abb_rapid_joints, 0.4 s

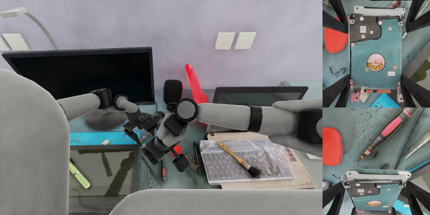R joints -43 23 -72 -104 -88 -54 -51, 371 73 76, 18 18 -97, -71 71 0, 81. L joints -41 44 -57 -82 -8 -28 -75, 427 124 78, -35 -36 -87, -70 72 -1, 66. Torso joints 708. Base. Camera 66 61 630, 70 0 -72, 0 -100 0
T_ROB_R: MoveAbsJ [-42.6,22.6,-72.4,-103.7,-88.0,-54.5,-50.8], vmax, fine, tool0;
T_ROB_R: g_MoveTo 80.6;
T_ROB_L: MoveAbsJ [-41.2,44.0,-57.1,-81.7,-8.5,-27.7,-75.1], vmax, fine, tool0;
T_ROB_L: g_MoveTo 65.9;
Set_torso [707.8];
Set_base [0.0,0.0,0.0];

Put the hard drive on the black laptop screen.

T_ROB_R: MoveAbsJ [-43.8,25.4,-72.5,-108.1,-84.7,-54.5,-52.9], vmax, fine, tool0;
T_ROB_R: g_MoveTo 82.0;
T_ROB_L: g_MoveTo 25.8;
